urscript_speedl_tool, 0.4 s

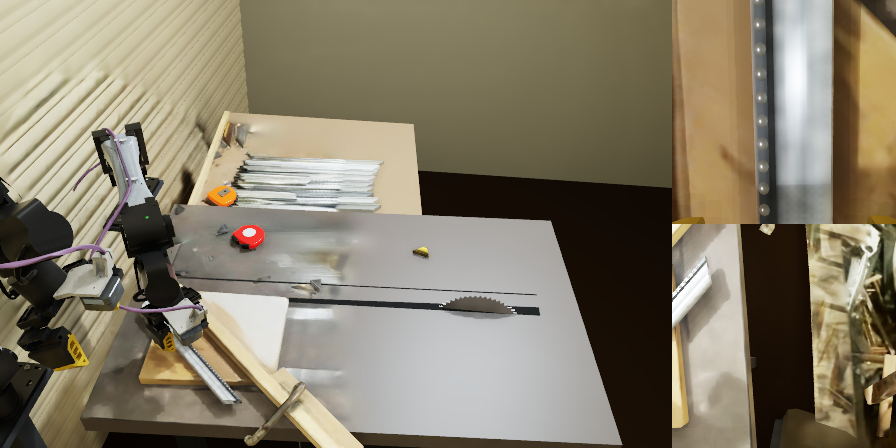R -336 652 553, 48 87 -6, -12 0 -99, 93. L -294 911 752, 20 96 -21, -75 1 -67, 44. Camera 958, 0 64 77, 100 0 0

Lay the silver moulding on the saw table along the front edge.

speedl(in_tool([0.000, 0.000, 0.000, 0.00, 0.00, 0.00]), a=5) # right
rq_move(0) # right
speedl(in_tool([-0.004, 0.002, 0.026, 0.00, 0.00, 0.00]), a=5) # left
rq_move(136) # left
